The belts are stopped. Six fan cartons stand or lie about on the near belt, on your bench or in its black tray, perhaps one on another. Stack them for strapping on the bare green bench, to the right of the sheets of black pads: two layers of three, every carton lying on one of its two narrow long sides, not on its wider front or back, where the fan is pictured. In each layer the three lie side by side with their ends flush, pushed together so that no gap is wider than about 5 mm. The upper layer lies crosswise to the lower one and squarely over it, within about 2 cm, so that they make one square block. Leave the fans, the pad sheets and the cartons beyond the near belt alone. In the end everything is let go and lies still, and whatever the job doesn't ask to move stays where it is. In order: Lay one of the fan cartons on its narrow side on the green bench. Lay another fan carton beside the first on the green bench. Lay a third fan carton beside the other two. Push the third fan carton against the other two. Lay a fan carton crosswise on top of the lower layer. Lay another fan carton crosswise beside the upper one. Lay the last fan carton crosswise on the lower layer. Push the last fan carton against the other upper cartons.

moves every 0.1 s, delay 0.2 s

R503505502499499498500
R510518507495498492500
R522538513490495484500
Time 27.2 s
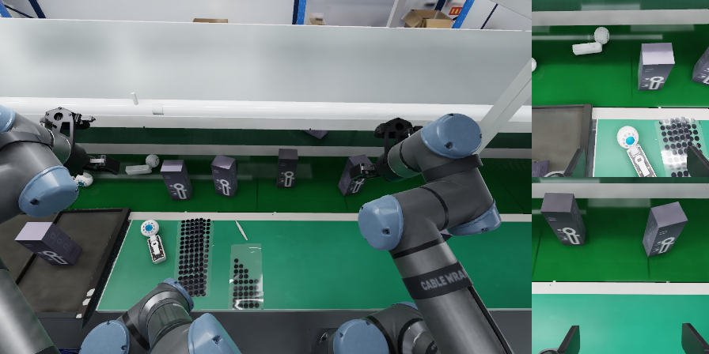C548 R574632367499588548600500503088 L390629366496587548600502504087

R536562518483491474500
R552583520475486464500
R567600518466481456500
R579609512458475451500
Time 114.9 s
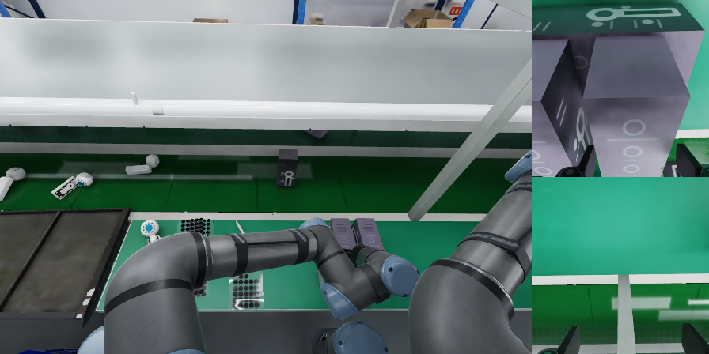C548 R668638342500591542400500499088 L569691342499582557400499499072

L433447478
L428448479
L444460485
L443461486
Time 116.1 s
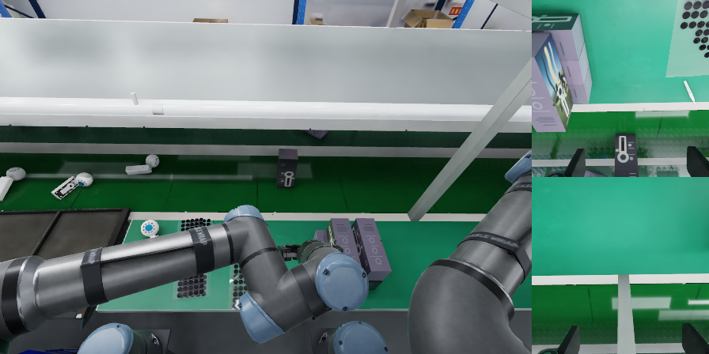C548 R668638342500591542400500499088 L526657327499582558400499499087

L436457484
L431453482
L436457484
L444463485
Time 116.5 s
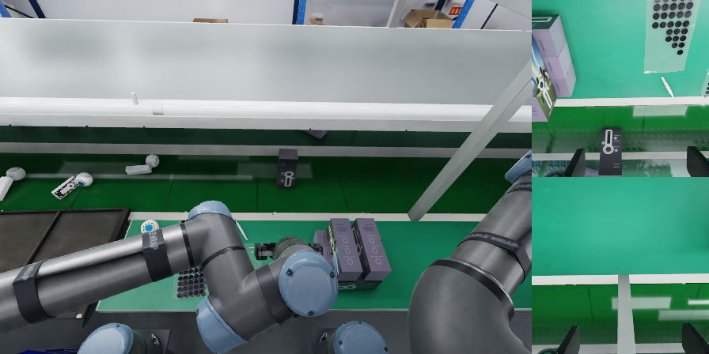C548 R668638342500591542400500499088 L512647323499582558400499499087

L458473489
L470481492
L481489495
L489494497
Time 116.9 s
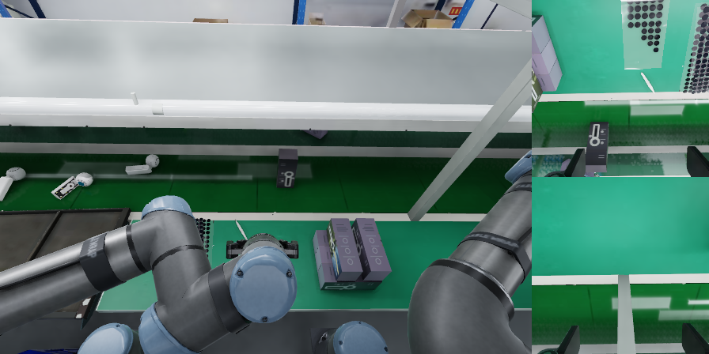C548 R668638342500591542400500499088 L499637319499582558400499499087

L494497499
L497499499
hold
hold
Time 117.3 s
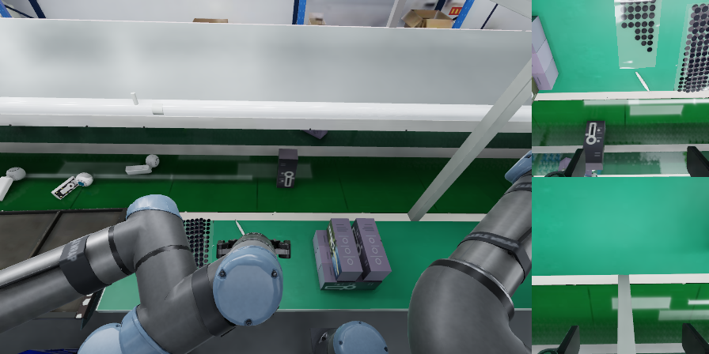C548 R668638342500591542400500499088 L495635319499582558400499499087

hold
R496504510500497501500
R482516535502487504500
R459533571506473508500
R428552609510458513500
R435546595509463511500
R406557613513454515500
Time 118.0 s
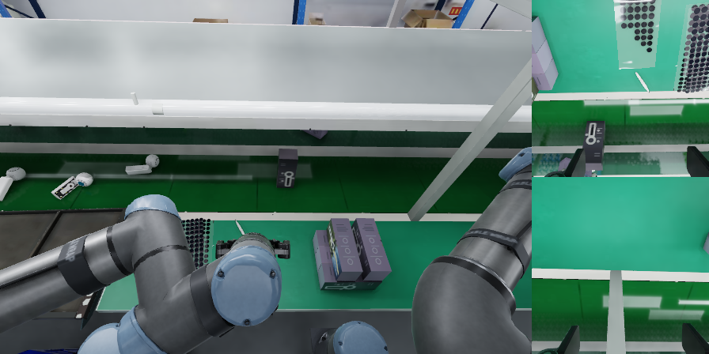C548 R664641350493590544401497489088 L495635318499582557400500499087

R425543584510465512500
R394553598513456516500
R416541573510466512500
R383550585514458517500
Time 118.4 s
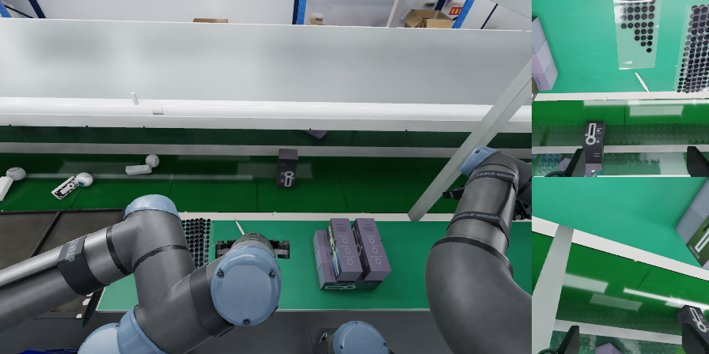C548 R645654375468583545411489455088 L495635318499582557400500499087

R408538562511468513500
R378545568515461518500
R406534549512471514500
R383539550514466518500
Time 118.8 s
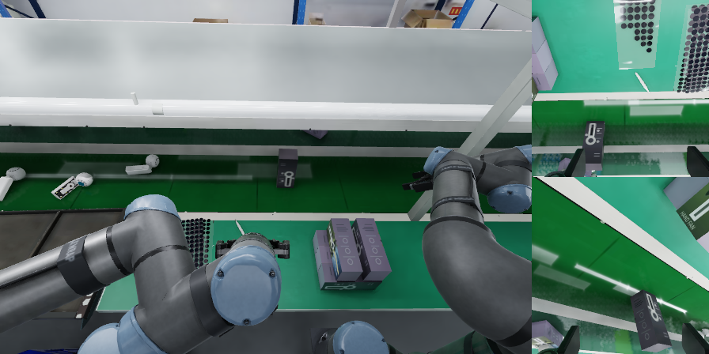C548 R620664394445574538431486429088 L495635318499582557400500499087

R374540545515466520500
R397532534512473516500
R401529527511475516500
R423522518509481513500
